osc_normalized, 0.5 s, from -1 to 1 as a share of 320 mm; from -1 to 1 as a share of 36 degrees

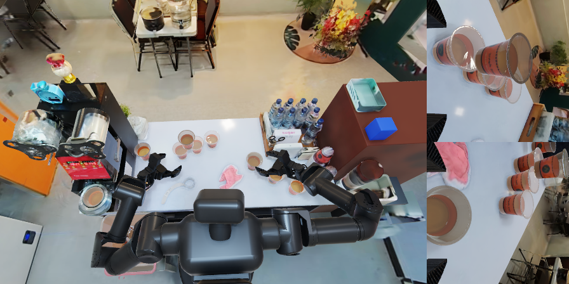R 427 -256 128, 54 65 -54, 77 -64 0, 105. L 436 216 152, 64 -54 -54, -64 -77 0, 105. Camera -93 27 1328, 47 -2 -88, -4 -100 0

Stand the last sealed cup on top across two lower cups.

[0.002, -0.002, -0.001, 0.000, 0.000, 0.000, -0.99, 0.000, 0.000, 0.000, 0.000, 0.000, 0.000, -1.00]
